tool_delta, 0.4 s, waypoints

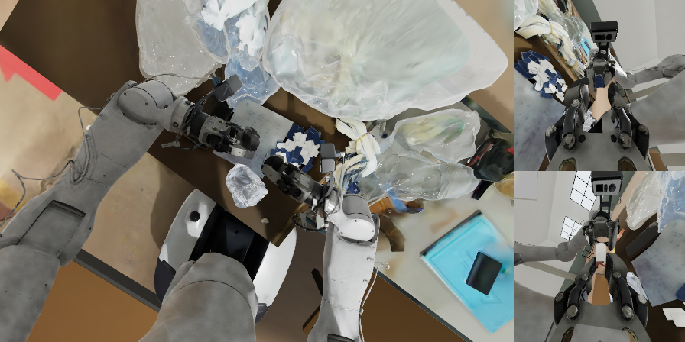R 19 547 -37, -85 -6 52, 21 86 46, 17. L -13 534 1, 91 0 -41, -21 -87 -46, 30. Camera 728, 0 100 -9, 100 0 0

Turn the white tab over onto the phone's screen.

R500499501500500500497 L500499526500500500499
